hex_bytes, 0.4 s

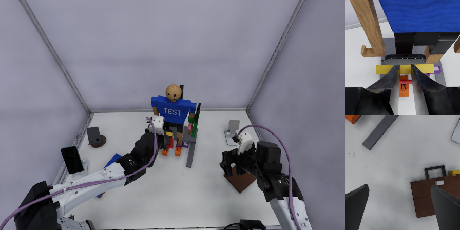R 246 623 334, -32 57 76, 92 0 39, 89. L -47 574 447, 24 14 96, 97 -3 -24, 14. Camera 836, 0 72 69, 100 0 0

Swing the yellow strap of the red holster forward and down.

80080080080080080000058580A79F7F68917F6ED0
